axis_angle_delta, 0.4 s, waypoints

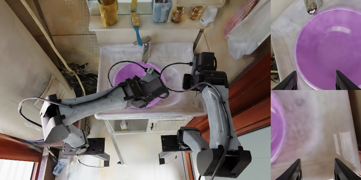R 237 -279 190, 44 -8 -89, -17 -99 0, 40. L 240 -40 210, 76 -2 -65, -41 -79 -45, 46. Camera -124 -14 847, 46 -1 -89, -4 -100 -1

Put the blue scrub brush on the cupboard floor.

right position: 0.0 0.0 0.0; gripper: 4.1
left position: 8.0 -1.0 10.8; rotation: -0.83 0.11 0.54 29.0; gripper: 4.5
